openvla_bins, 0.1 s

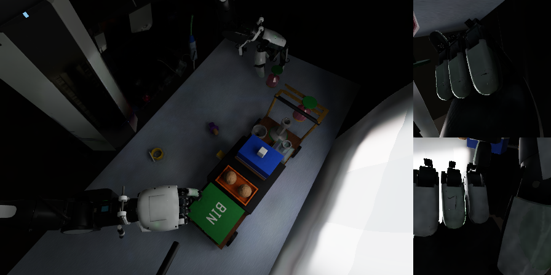R -60 149 581, 37 -42 83, -91 1 41, 45, tips 39 103 69, 40 33 75, 23 74 8, 39 72 -5, 53 72 -17. L 248 -259 847, 30 95 13, 94 -32 15, 60, tips 28 -115 74, 29 -29 78, 20 -74 9, 32 -73 -5, 47 -73 -20. Camera 717, 0 -41 -91

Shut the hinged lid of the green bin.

128 126 120 128 128 128 135 128 128 128 128 128 128 128 128 128 128 128 128 128 128 128 130 132 132 128 129 127 178 128 128 128 128 128 128 128 128 128 128 128 128 128 128 128
